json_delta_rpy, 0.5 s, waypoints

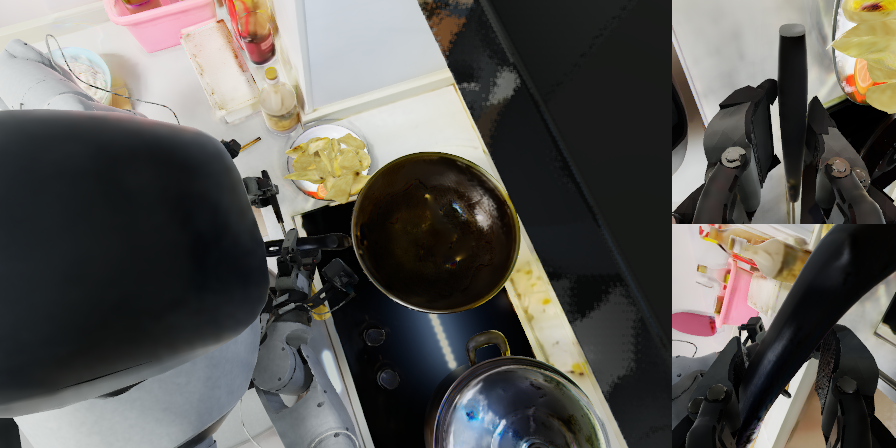R 216 106 203, 38 90 -21, 34 -35 -87, 49. L 187 277 49, 55 10 -83, 83 -2 56, 15. Camera 217 -107 1026, 9 26 -96, 95 -32 0

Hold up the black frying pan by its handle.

{"right": {"position": {"x": -13.3, "y": -6.1, "z": -30.4}, "rotation": {"roll": -0.2, "pitch": 0.0, "yaw": 0.1}, "grip": 0.32}, "left": {"position": {"x": 0.0, "y": -4.7, "z": -27.8}, "rotation": {"roll": 0.0, "pitch": 0.0, "yaw": 0.1}, "grip": 0.00}}
